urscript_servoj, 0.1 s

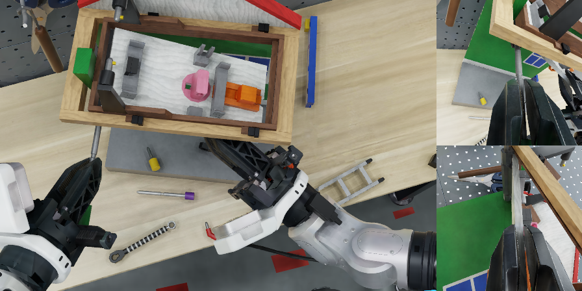R joints -37 -29 66 4 -41 19 -47, 287 23 208, 75 59 29, -12 -32 94, 7. L joints -9 42 29 -34 -92 63 12, 270 148 239, 74 -52 -42, -30 -82 49, 6. Camera 116 59 791, 26 -6 -96, -24 -97 0
servoj([-0.6515, -0.5117, 1.1568, 0.0657, -0.7232, 0.3346, -0.8119]) # right
rq_move(233) # right
servoj([-0.1657, 0.7338, 0.5010, -0.5952, -1.5988, 1.0971, 0.2068]) # left
rq_move(237) # left

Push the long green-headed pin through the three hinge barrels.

rq_move(255) # right
servoj([-0.2140, 0.7362, 0.4619, -0.5620, -1.5924, 1.0948, 0.2258]) # left
rq_move(255) # left
